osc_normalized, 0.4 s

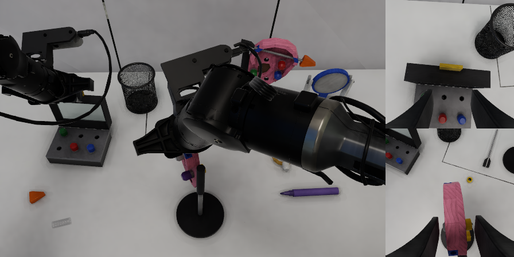R 314 17 212, 49 20 -85, 37 -93 0, 40. L 464 258 151, 50 -8 -86, -3 -100 8, 42. Camera 2 0 623, 62 0 -78, -1 -100 -1

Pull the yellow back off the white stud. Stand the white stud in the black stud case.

[-0.160, -0.151, 0.141, 0.007, 0.057, -0.022, 0.19, -0.210, -0.001, 0.009, -0.221, 0.114, 0.239, 0.17]
